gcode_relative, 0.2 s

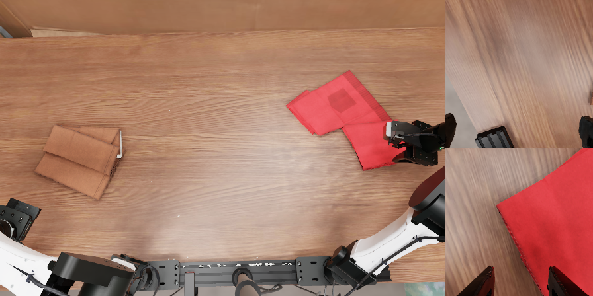R 290 -434 97, 2 28 -96, 97 -25 -5, 36. L 97 489 169, 6 16 -99, 93 -36 0, 90. Camera 35 36 906, 33 0 -94, -2 -100 0

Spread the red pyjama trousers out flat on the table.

T1 G91 G1 X-0.4 Y0.0 Z-0.5 A0.0 B0.2 C0.0 S36.5
